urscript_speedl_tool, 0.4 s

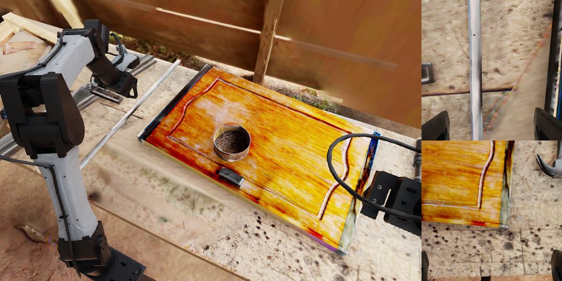R 302 387 134, 18 89 42, 90 3 -44, 98. L -276 573 590, 15 94 30, 89 0 -45, 64. Camera 691, 0 82 57, 100 0 0

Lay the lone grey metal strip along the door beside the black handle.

speedl(in_tool([0.000, 0.000, 0.000, 0.00, 0.00, 0.00]), a=5) # right
rq_move(0) # right
speedl(in_tool([0.021, -0.030, 0.094, 0.00, -0.10, 0.01]), a=5) # left
rq_move(108) # left
